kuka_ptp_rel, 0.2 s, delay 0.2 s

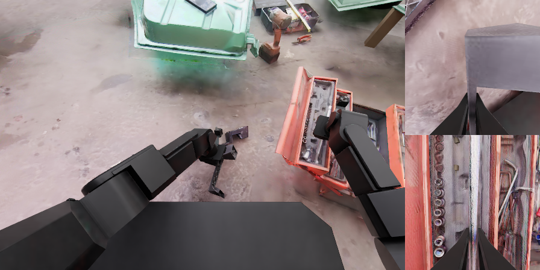R joints -11 27 11 -82 -21 -30 70, 535 -401 206, 30 -26 -92, -41 -91 12, 11. L joints 28 -1 -53 47 55 5 -65, 472 -35 78, -22 -37 -90, -31 -85 43, 8. Torso joints 328. Base. Camera 219 27 758, 49 0 -87, 0 -100 0

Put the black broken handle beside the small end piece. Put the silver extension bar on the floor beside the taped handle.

R: PTP_REL {A1 0.00, A2 0.31, A3 0.03, A4 -1.06, A5 0.49, A6 -0.52, A7 1.19}
R: GRIP(0.0)
L: GRIP(0.0)
